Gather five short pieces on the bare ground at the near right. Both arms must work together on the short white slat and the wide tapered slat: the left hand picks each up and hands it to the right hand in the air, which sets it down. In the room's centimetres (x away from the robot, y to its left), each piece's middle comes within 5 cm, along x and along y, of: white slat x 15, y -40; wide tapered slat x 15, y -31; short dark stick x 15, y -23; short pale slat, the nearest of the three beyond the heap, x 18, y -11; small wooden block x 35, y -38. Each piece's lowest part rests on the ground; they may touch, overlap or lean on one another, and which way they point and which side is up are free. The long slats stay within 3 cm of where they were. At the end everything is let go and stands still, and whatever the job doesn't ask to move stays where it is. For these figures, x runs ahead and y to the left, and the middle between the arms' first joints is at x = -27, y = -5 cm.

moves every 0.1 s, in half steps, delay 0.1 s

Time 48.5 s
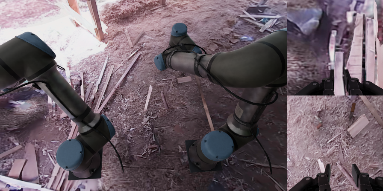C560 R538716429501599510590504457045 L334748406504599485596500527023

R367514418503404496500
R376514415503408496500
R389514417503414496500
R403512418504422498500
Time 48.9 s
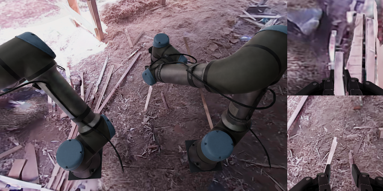C560 R514719414496599511599502516045 L334748406504599485596500527023

R420510427504432498500
R436508437502444499500
R454506452502458499500
R474504469500474500500
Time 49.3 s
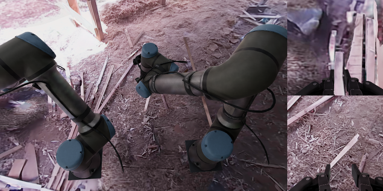C560 R499720401493599511584500555045 L334748406504599485596500527023

R491502487500490500500
hold
hold
hold
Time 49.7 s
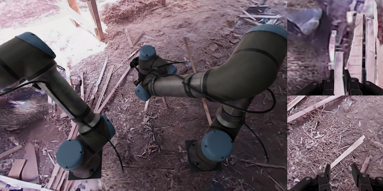C560 R497721398492599510579500561045 L334748406504599485596500527023

hold
L508498507
L530496522
L568494545500496500490
L605490568503492501490
L638484582503490501490
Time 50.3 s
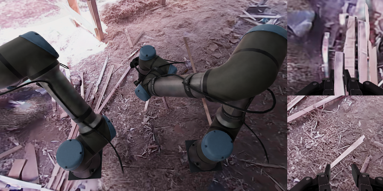C560 R497721398492599510579500561045 L342748411505599485596500529023

L670480588503488501490
L699478586502488499490
L721476581503486501490
L739476564502486499490
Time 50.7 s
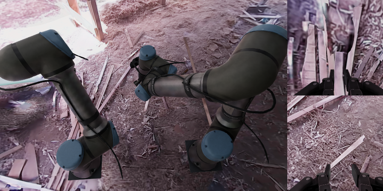C560 R497721398492599510579500561045 L374745426506599487593499536023

L752476546501486497490
L757476525499486498490
L755476505497486499490
L746476488497484499490
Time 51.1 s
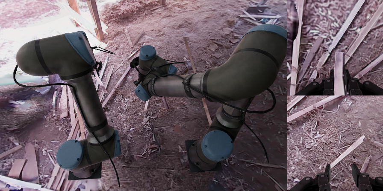C560 R497721398492599510579500561045 L420741434508599487590499544023

L728476472496486497490
L704478460496488497490
L677480452495490498490
L643482454496492500490
